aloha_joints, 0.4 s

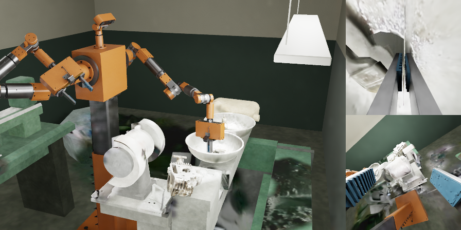R joints 151 24 -66 -136 132 95 83, 182 -465 449, 77 0 -64, -34 -85 -40, 88. L joints -142 -102 145 -48 -38 81 60, 615 54 28, 7 -16 -98, -95 28 -11, 4. Camera 1031 -1678 880, -32 88 -34, 94 34 0
[-2.480, -1.787, 2.524, -0.834, -0.666, 1.420, 1.043, 0.04, 2.639, 0.421, -1.156, -2.380, 2.302, 1.651, 1.442, 1.00]

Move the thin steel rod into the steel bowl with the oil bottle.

[-2.486, -1.785, 2.520, -0.844, -0.671, 1.434, 1.041, 0.00, 2.639, 0.421, -1.156, -2.380, 2.302, 1.651, 1.442, 1.00]
